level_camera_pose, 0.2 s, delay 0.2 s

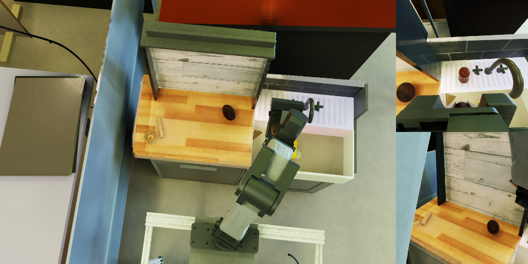R 255 1278 381, 10 71 70, 99 0 -14, 23. Camera 1418, 0 96 27, 100 0 0
R564820345510571570599500486023

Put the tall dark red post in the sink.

R566841345509570571599498489000
